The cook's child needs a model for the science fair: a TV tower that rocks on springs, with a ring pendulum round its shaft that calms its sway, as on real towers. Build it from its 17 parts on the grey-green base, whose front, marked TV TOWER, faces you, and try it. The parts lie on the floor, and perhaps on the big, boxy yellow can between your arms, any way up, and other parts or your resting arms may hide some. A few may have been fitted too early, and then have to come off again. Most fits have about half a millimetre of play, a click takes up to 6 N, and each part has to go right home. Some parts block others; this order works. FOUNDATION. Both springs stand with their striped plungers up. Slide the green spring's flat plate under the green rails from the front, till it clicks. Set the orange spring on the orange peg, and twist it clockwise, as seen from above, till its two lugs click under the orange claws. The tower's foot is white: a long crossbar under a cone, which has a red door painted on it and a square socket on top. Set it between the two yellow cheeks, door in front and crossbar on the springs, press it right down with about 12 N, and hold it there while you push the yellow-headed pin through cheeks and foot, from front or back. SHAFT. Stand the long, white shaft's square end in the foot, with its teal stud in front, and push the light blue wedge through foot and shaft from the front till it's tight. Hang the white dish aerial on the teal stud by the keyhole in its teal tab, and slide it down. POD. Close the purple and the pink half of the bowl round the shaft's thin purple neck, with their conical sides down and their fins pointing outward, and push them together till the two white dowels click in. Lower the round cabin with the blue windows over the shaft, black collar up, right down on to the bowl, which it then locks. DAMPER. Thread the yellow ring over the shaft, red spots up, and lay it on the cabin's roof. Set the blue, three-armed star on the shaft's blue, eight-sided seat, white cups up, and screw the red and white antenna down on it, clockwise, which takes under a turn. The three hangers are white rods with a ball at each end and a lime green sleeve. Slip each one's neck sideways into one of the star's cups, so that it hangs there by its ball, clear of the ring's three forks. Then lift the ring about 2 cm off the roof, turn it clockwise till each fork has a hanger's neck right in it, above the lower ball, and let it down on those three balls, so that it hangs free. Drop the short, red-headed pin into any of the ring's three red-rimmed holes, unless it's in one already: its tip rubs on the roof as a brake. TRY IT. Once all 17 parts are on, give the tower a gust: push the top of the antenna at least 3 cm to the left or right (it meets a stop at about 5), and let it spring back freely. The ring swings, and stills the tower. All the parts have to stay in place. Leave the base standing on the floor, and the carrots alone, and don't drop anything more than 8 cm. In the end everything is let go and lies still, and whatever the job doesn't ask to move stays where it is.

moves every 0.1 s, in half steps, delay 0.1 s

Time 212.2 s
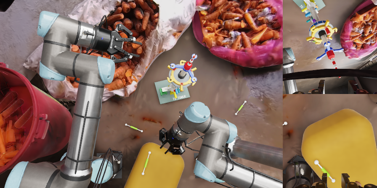C576 R523744242474584453575488436026 L499671337586551500520467592041

R389598422500412529500
R424568446500440520500
R455544465499462512500
R476524480501480506500
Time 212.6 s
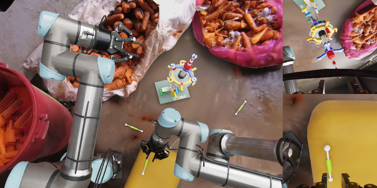C576 R510755233481582445593498465026 L499671337586551500520467592041

R488514489499490504500
R495508495
R498504498
hold
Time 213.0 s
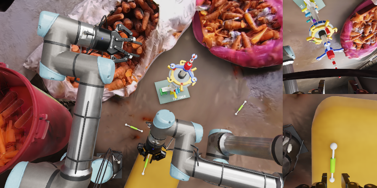C576 R509756232483581444595499469026 L499671337586551500520467592041

hold
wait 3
R497516487
R492532474
R488546464502502500500
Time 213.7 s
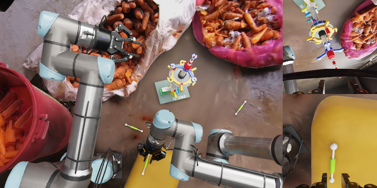C576 R509757231483581444595499469026 L499671337586551500520467592041

R487556458
R486556460
R489552465
R492536474
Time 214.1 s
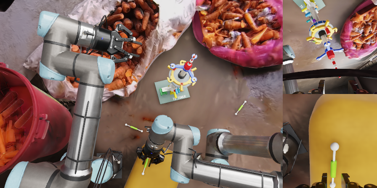C576 R507764226482581445595499468026 L499671337586551500520467592041

R496524483
R496514491500500500474
R499506496500500498474
R498504498500500498474
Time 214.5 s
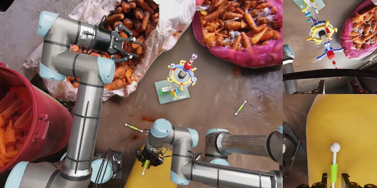C576 R506766224482581445595499468026 L499671337586551500520467592041

hold
R500500500500500500485
R500500500500500500490
R500500500500500500490
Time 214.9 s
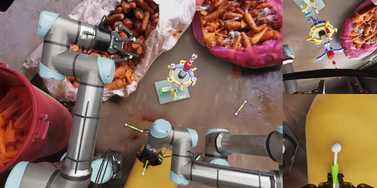C576 R506766224482582445595499468010 L499671337586551500520467592041

R500500500500500500490
R500470502
R499442504
R504424536512504492490
R509414568522506486490
R519422617538512476490
R526430658550516468490
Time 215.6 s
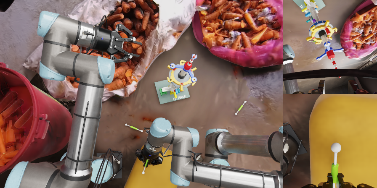C576 R507758229485585450594497466010 L499671337586551500520467592041

R532436688560520462490
R536442705567522458490
R538444714569524456490
R539444718572524455490
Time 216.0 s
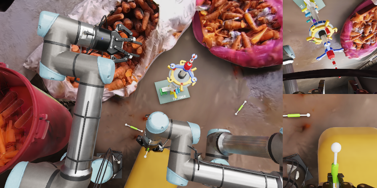C576 R510751251496596474590492457010 L499671337586551500520467592041

R539442720572524455490
R539442720572524455490
R538442722572524455490
R536442721572524455490
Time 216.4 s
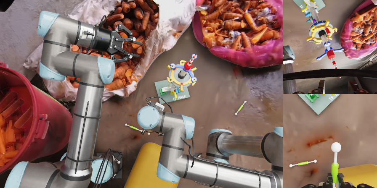C576 R515745278514599503583490445010 L499671337586551500520467592041

R537440719572524455490
R537440719570524454490
R537440719570524454490
R535440719570524454490
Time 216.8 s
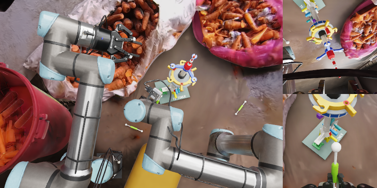C576 R519738304534589529575492434010 L499671337586551500520467592041

R538440716570522454490
R539442710569522456490
R549454667555516463490
R559466622541512472490
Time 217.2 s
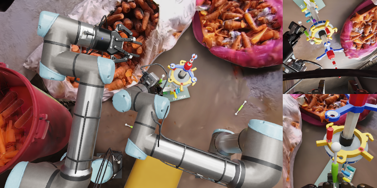C576 R524732329553570548568499426010 L499671337586551500520467592041

R548478577526508483490
R535486543514504491490
R522494521507502495490
R512498511
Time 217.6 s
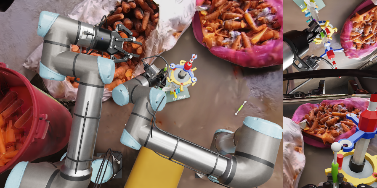C576 R529729338559561553565502424010 L499671337586551500520467592041

R507500504
R505500503
hold
hold
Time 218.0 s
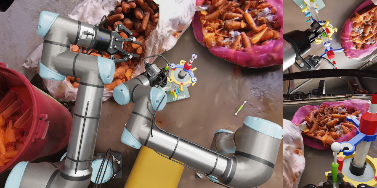C576 R530729339560560553565502424010 L499671337586551500520467592041

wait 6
R503502497
R507504495502500502490
R513504497
R515504495
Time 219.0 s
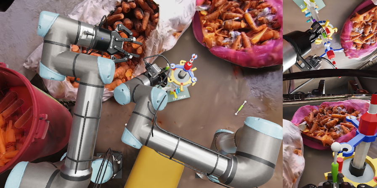C576 R530729339559560553565503424010 L499671337586551500520467592041

R519502498
R521502499
R521500499
R523500499
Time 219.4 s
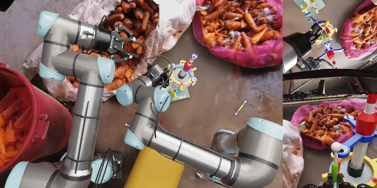C576 R533729338559560554565504424010 L499671337586551500520467592041

R519504498
R516508500
R512512501
R508516500
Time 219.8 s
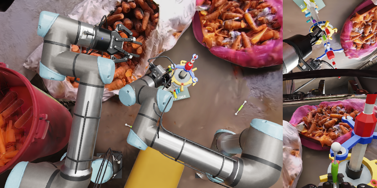C576 R535730338559560554565504424010 L499671337586551500520467592041

R504514501
R502510500
R502506500
hold
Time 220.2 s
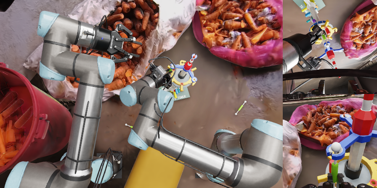C576 R535731338559560554565504424010 L499671337586551500520467592041

hold
hold
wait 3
R500500500500500500516
R500500500500500500516
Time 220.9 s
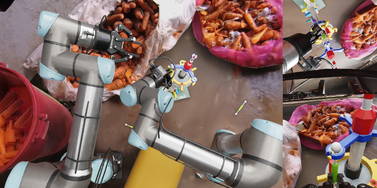C576 R535732338559560554565504424010 L499671337586551500520467592041

R500500500500500500516
R500500500500500500516
R479480483500500500511
R461460465
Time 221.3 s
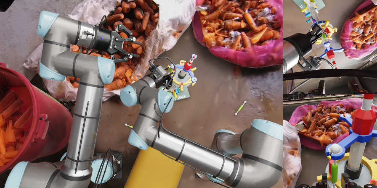C576 R535732338559560554565503424026 L499671337586551500520467592041

R482456432492500506500
R509458408485498513500
R566480390477498521500
R616496378469496530500
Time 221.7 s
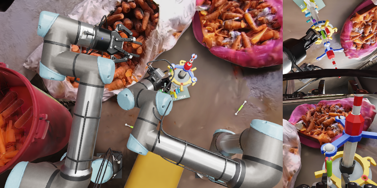C576 R534726330557564552565503424026 L499671337586551500520467592041

R653520377463494535500
R675534378460494540500
R688550386458494542500
R694562394457494544500
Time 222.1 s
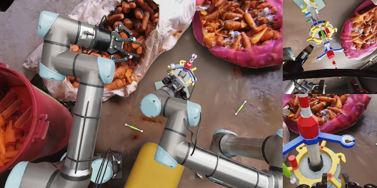C576 R553728315546579541566501425026 L499671337586551500520467592041

R697576407455492543500
R699586418455492543500
R698596430455492543500
R696604440457492544500
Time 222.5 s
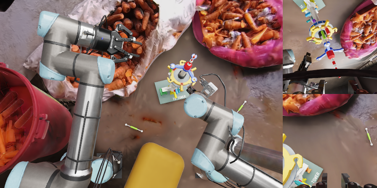C576 R578737305530592526568499427026 L499671337586551500520467592041

R693612453457492544500
R691616461459494544500
R691624473459494544500
R688628483459494544500
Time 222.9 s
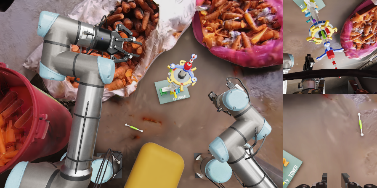C576 R601751299512599508570497429026 L499671337586551500520467592041

R686636495459494544500
R684642504462494543500
R679648516462494543500
R677654525462496541500
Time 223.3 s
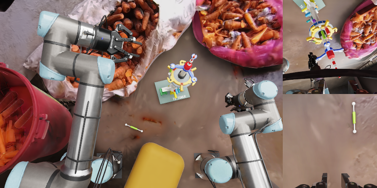C576 R623767299495599491573497431026 L499671337586551500520467592041

R670656536465496539500
R666660544465496537500
R661662549467496538500
R656662552467496536500
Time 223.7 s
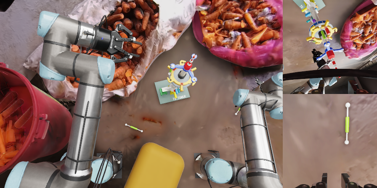C576 R643785304480595475574498433026 L499671337586551500520467592041

R633642544471496530500
R612622538476496525500
R576584525483498519500
R548554515489498512500
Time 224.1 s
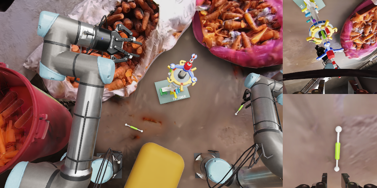C576 R659801309469588464575500434026 L499671337586551500520467592041

R525530508494500507500
R511516505
R505508503
R502504502
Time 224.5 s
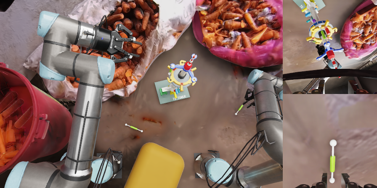C576 R662805310467587462575500434026 L499671337586551500520467592041

hold
hold
hold
hold
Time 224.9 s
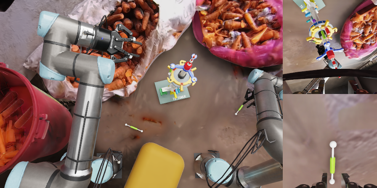C576 R662805310467586462575500434026 L499671337586551500520467592041

hold
R492518492
R485536484
R481552477
R477560474
R477558474
R479554477
